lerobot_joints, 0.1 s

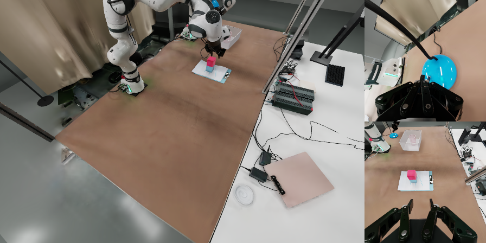R joints 6 9 14 -109 33 124 -88, 559 -201 309, -2 53 -85, 100 3 -1, 52. L joints 26 27 36 -131 6 108 -101, 66 851 66, -60 -46 -66, 6 79 -61, 0. Camera 857 -1151 898, -30 48 -82, 86 51 -1
{"right_j1.pos": 6.4, "right_j2.pos": 9.3, "right_j3.pos": 14.2, "right_j4.pos": -108.9, "right_j5.pos": 33.3, "right_j6.pos": 123.9, "right_j7.pos": -87.7, "right_grip.pos": 59, "left_j1.pos": 26.2, "left_j2.pos": 27.3, "left_j3.pos": 35.6, "left_j4.pos": -130.7, "left_j5.pos": 5.6, "left_j6.pos": 108.4, "left_j7.pos": -100.9, "left_grip.pos": 0}

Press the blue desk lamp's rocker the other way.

{"right_j1.pos": 6.4, "right_j2.pos": 9.3, "right_j3.pos": 14.2, "right_j4.pos": -108.9, "right_j5.pos": 33.3, "right_j6.pos": 123.9, "right_j7.pos": -87.7, "right_grip.pos": 60, "left_j1.pos": 26.8, "left_j2.pos": 26.9, "left_j3.pos": 35.5, "left_j4.pos": -133.0, "left_j5.pos": 6.0, "left_j6.pos": 112.4, "left_j7.pos": -99.4, "left_grip.pos": 0}
